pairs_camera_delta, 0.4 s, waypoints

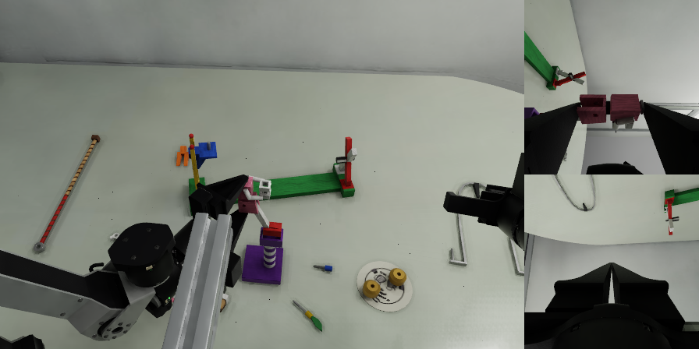R 318 29 566, 18 -21 96, -98 -16 15, 0. L -30 34 630, 59 -60 54, -1 -68 -74, 70. Camera 708, 0 -67 -75

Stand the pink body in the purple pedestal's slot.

R: position x=+0 y=+0 z=+0 | L: position x=+0 y=+0 z=+2 rotation rx=+0.4 ry=+0.0 rz=-0.1 grip=-41
